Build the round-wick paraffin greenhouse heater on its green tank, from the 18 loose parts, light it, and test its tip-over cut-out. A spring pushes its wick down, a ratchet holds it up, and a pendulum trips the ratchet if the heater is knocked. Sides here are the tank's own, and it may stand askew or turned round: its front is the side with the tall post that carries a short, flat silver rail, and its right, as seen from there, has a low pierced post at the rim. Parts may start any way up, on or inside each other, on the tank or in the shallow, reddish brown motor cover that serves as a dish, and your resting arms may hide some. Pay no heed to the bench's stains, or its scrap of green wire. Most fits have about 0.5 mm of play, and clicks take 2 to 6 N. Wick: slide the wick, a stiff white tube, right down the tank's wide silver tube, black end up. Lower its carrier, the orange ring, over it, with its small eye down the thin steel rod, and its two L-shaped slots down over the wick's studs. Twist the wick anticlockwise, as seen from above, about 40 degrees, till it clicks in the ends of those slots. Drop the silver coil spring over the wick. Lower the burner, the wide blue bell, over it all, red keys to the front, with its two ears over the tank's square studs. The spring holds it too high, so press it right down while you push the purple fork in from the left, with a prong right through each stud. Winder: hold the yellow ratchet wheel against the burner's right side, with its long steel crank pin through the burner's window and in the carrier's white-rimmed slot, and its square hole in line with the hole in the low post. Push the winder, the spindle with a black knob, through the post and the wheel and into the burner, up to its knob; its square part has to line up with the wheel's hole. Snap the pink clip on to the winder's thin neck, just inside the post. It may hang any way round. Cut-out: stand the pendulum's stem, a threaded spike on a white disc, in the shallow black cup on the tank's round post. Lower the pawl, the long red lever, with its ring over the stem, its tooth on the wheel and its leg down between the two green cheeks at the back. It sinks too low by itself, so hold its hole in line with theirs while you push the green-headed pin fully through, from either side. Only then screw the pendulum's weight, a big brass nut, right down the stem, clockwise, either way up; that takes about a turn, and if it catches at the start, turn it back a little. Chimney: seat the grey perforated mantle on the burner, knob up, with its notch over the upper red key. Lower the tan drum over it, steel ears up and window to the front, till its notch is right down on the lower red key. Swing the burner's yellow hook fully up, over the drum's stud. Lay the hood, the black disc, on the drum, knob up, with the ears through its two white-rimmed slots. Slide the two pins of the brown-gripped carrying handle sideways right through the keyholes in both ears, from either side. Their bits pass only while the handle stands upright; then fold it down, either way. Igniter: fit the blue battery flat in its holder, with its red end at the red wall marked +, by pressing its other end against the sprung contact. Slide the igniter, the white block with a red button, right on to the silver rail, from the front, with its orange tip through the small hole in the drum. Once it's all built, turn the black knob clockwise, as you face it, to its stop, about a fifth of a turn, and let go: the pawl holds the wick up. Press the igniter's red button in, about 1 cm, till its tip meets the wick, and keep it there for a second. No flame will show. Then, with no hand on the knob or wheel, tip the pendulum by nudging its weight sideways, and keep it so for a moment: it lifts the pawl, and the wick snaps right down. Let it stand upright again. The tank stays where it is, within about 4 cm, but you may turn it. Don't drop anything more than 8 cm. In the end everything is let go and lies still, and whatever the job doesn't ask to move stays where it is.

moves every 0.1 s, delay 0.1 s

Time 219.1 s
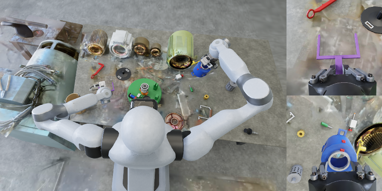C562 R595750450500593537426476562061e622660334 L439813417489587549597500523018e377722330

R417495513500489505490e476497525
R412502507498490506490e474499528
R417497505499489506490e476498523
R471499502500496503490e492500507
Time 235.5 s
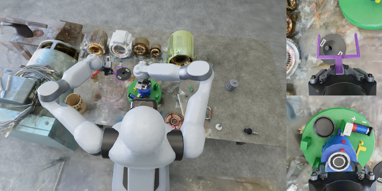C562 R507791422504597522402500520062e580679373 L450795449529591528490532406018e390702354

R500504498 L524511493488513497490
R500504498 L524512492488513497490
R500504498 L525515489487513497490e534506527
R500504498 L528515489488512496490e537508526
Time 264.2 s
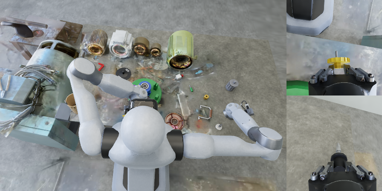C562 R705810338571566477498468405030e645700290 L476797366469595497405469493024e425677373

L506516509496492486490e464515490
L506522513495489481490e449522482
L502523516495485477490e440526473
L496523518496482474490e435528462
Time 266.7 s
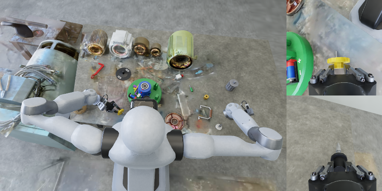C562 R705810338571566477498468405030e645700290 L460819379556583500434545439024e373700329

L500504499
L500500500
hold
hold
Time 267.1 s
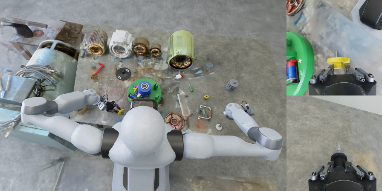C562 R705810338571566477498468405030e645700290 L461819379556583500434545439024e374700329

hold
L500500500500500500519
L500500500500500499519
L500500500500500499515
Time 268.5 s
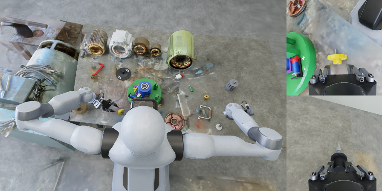C562 R705810338571566477498468405030e645700290 L455812379557582500435545439041e371697324

L502498500
L501498500
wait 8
L500498506501503506500e504494511
L494493517502507517500e513479531
L492488521502507519500e516473534
L495490513502504510500e509484517
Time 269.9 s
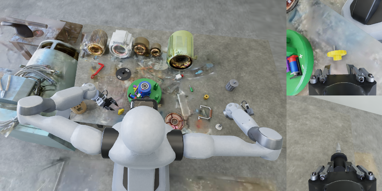C562 R705810338571566477498468405030e645700290 L454810383543590499425535444041e373694328

L497499502
L498502499
hold
hold
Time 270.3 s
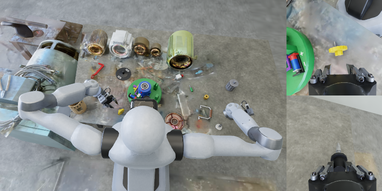C562 R705810338571566477498468405030e645700290 L453808385539592499422532446041e376690333

L499503502499500502500e503499506
L496507508497499509500e512495522
L495509514495497516500e524491540
L498508516494497521500e537488553
L502505512492496525500e549488559
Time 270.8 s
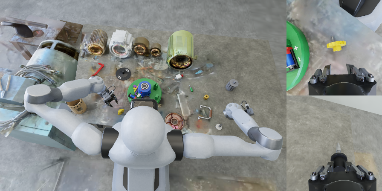C562 R705810338571566477498468405030e645700290 L451810389522597494420515442041e383688344

L510498504491495526500e558489559
L517492496491495525500e562491552
L520489489491496521500e560494542
L520490487493497516500e549497530
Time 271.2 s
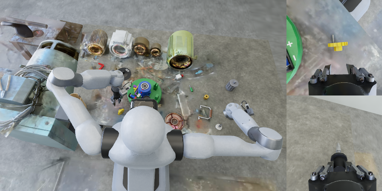C562 R705810338571566477498468405030e645700290 L457807388486597481427477436041e405683365

L513494492496497510500e531499517
L506498497498499504500e513501507
hold
hold
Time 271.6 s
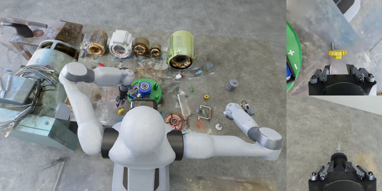C562 R705810338571566477498468405030e645700290 L462804385475594475432465436041e417682372

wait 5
L496502501502500499500e495499497
L484505505505500498500e483497490
L469508508509499496500e468495481
L461510507512499493500e455493470
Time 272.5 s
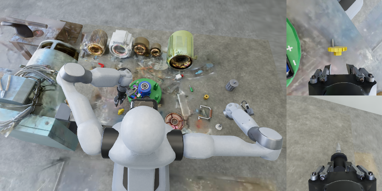C562 R705810338571566477498468405030e645700290 L455807388478596483431472433041e409682367

L460511501513500491500e448494460
L468510493514500488500e446498452
L482507486514501485500e446501444
L498502480514501482500e451506440
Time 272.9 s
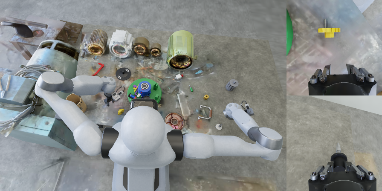C562 R705810338571566477498468405030e645700290 L441811389495600505428500430041e389682349

L515496477514501480500e458510439
L527490476513501481500e466514442
L534486479511501482500e475515451
L532485485509501485500e483513462
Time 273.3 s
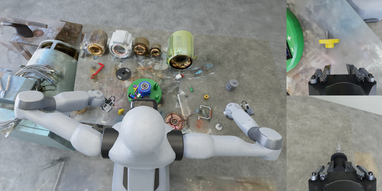C562 R705810338571566477498468405030e645700290 L448810382520595523431530434041e375685329

L521489491506501491500e491508477
L509495495502500496500e497503490
L503498499
L501498500
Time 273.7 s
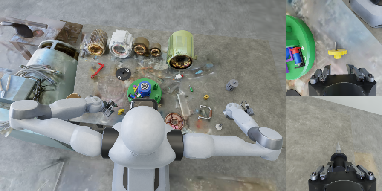C562 R705810338571566477498468405030e645700290 L454807378530591529434542437041e371688320

hold
hold
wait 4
L503503500
L504505499
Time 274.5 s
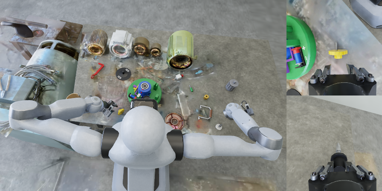C562 R705810338571566477498468405030e645700290 L455807378530591529435542437041e371688320

L504506499
L504506500
L504506500
L504507499
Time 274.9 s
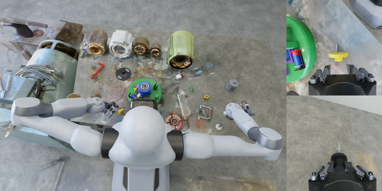C562 R705810338571566477498468405030e645700290 L457810378530591529435542437041e373688325

L504507499
L504506500499501500500
L503506501
L502506503
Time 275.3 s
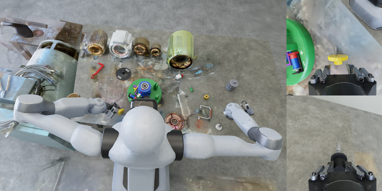C562 R705810338571566477498468405030e645700290 L458812378531591528434542438041e374688329

L502507503
L502507503
L502507503
L502507503
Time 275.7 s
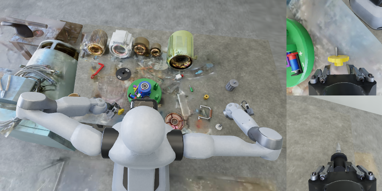C562 R705810338571566477498468405030e645700290 L459814378531591528434542437041e375688332

L502507503
L501508503
L502508503
L501505503
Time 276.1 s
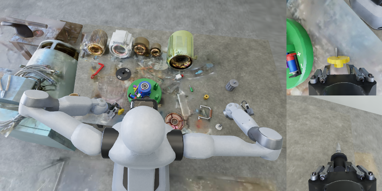C562 R705810338571566477498468405030e645700290 L460817379531591528434541437041e377689335

L501502502500500500460
L500501501501499500460
L500501501501499500472
L501501499500500500477
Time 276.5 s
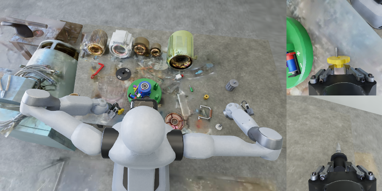C562 R705810338571566477498468405030e645700290 L460818380530591529434542437024e378689336

L501501499500500500477
L500501499500500500477
L500501499
L500501499
L500501499
L500501499
hold
L500500499
L500500500499500500517
L500500500499500500517
L500500501500500500514
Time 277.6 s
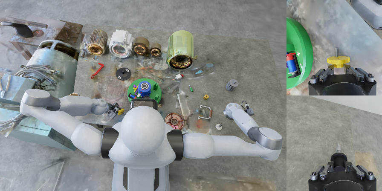C562 R705810338571566477498468405030e645700290 L460818379531591528434542437031e378690336

hold
hold
hold
hold
L498499503495500506500
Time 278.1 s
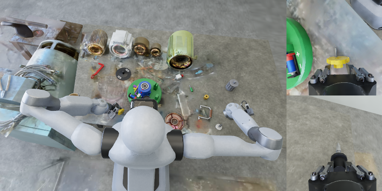C562 R705810338571566477498468405030e645700290 L460818379531591528434542437039e379689339

L497499503490500511500
L501496508490500512500
L500498506490500512500
L501498505489500512500
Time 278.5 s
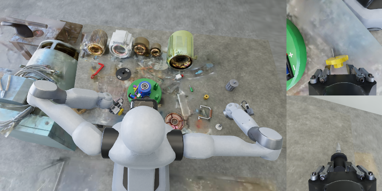C562 R705810338571566477498468405030e645700290 L459818379514598512429518432039e388685350

L500498505489500512500
L500499505489500512500
L500500503488500512500
L501499504489500512500
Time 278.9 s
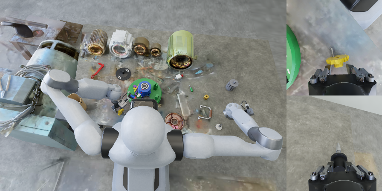C562 R705810338571566477498468405030e645700290 L459816379498600496428496430039e401683361

L500499504489499512500
L500500503488499512500
L500500504488500512500
L501500505494500507500
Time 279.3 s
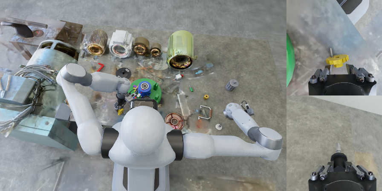C562 R705810338571566477498468405030e645700290 L460815380480595478432470433039e415684371

L501501504
hold
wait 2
L499500498499496500500
L499500496499492500500
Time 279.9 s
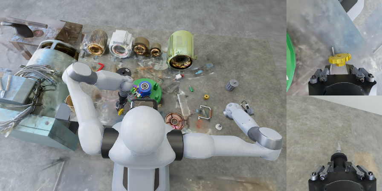C562 R705810338571566477498468405030e645700290 L460815381477594475434466433039e420685374

L500500498500490500500
L501500498500490500500
L501500499500494500460
L500500501500499499460
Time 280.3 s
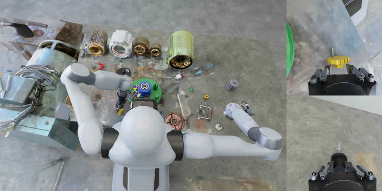C562 R705810338571566477498468405030e645700290 L460816379479594472443465426033e418686373

L501500501500500499474
L500500501501500500477
L501500501501500500477
L501500501500500500477
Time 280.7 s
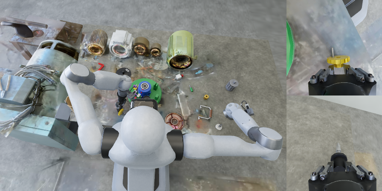C562 R705810338571566477498468405030e645700290 L460816379480594472443465425024e418686373

hold
hold
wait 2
L500482501
L500465500
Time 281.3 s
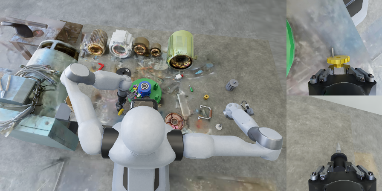C562 R705810338571566477498468405030e645700290 L460815379479594471443465426024e418685372

L502450503
L501446501
L501444502
L501445501
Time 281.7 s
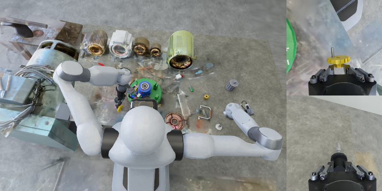C562 R705810338571566477498468405030e645700290 L460793379479593471444464426024e414673367

L501467502e499473488
L501489502e503486495
L498500499
hold
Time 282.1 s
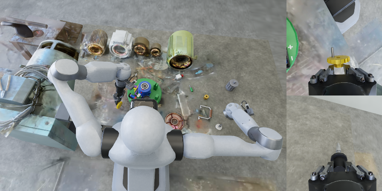C562 R705810338571566477498468405030e645700290 L461784380480594472443465425024e413666364

L500500502501501500490e499499499
L501501510504503499490e500499499
L503502520507505498490e501498500
L505502530510508498490e503498501
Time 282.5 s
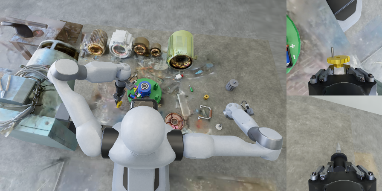C562 R705810338571566477498468405030e645700290 L461785383480595476441468426024e413666364

L509501541513510498490e505498502
L514499549515512497490e506497502
L518496555517515496490e507497502
L523492559518518495490e507496502
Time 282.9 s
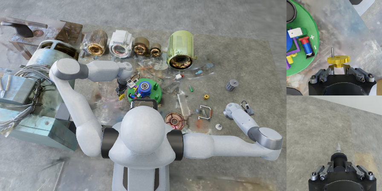C562 R705810338571566477498468405030e645700290 L466786403483598502426488434024e416665365

L531486562519520495490e508496502
L538480563520522495490e509496503
L546474561520524495490e510496503
L551469556520526495490e510496503
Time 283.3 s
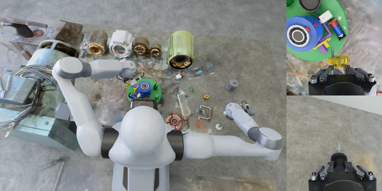C562 R705810338571566477498468405030e645700290 L478781426494595531410508458024e419664366

L558465548520528495490e511495503
L563464538519529496490e512495503
L567463527517531497490e513496503
L567464516515532499490e512496503
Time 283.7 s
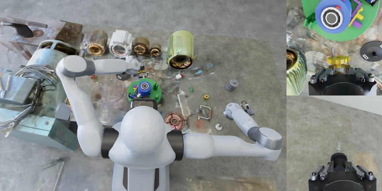C562 R705810338571566477498468405030e645700290 L507767447523580555403521511024e424662367

L564466506514532501490e513496503
L562470495513532502490e513495502
L557475486511532503490e513495502
L550481479509531505490e513496502
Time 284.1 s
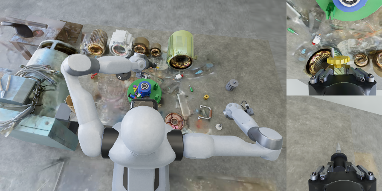C562 R705810338571566477498468405030e645700290 L530756447545572553417513554024e429661369

L541487476509530508490e513496502
L533493473508528509490e513496502
L524498472506526511490e513496501
L516502474505524512490e513496501
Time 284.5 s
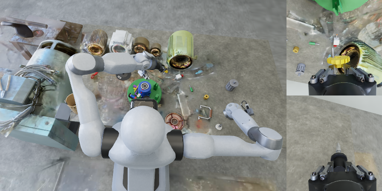C562 R705810338571566477498468405030e645700290 L547753435557574535453494588024e435660370

L509503477504521512490e512496501
L502505480504519514490e511497501
L497505484504517514490e511497501
L494505488503514513490e510497500
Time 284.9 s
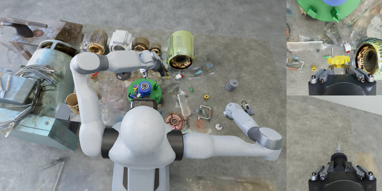C562 R705810338571566477498468405030e645700290 L550755428551583525480483597024e439659370

L490505492503512513490e509497500
L490503494503510512490e509497500
L490502496503508510490e508497500
L490501498502506509490e506498500
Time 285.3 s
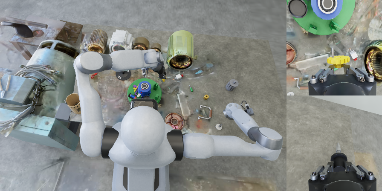C562 R705810338571566477498468405030e645700290 L546757424538590521501477597024e443658370

L490500500502505508490e506498500
L493499501502504506490e505498500
L494499500501502505490e504499500
L497498500501501503490e502499500
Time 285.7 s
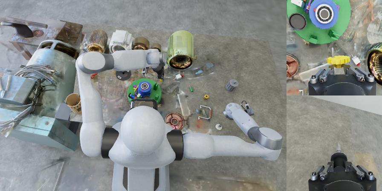C562 R705810338571566477498468405030e645700290 L542758424528594520510476596024e445658370

L500498501e501499500
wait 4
L500501499e500501501
L500507496499503501490e500506503
L500516492498507503490e501514507
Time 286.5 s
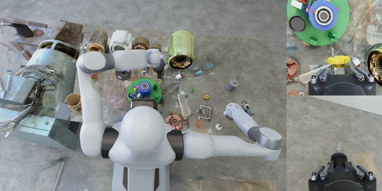C562 R705810338571566477498468405030e645700290 L542759423527594520513475596024e446659371

L500524488497509504490e502521511
L500529485496510505490e503525512
L497533483495511506490e504530513
L495535483495512507490e504533513
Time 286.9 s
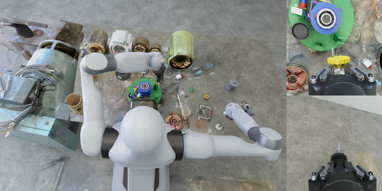C562 R705810338571566477498468405030e645700290 L542768419522596514527480594024e447667375

L492536483496512508490e504535512
L491536484496511508490e504536511
L489535484496509508490e504536509
L488532487496508508490e504534507
